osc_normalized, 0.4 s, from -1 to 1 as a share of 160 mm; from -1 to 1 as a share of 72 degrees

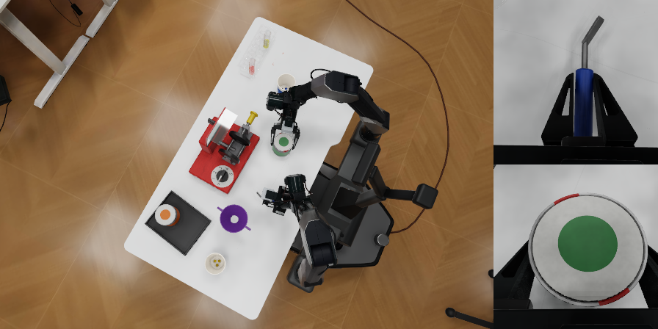R 309 -78 59, -23 81 -53, 96 27 -1, 80. L 251 146 51, 54 10 -84, 20 -98 1, 17. Camera 254 331 1357, 11 -20 -97, -89 -46 -1

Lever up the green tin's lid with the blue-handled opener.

[0.000, 0.000, 0.000, 0.000, 0.000, 0.000, -0.44, -0.114, -0.419, 0.158, -0.217, 0.335, -0.319, 1.00]
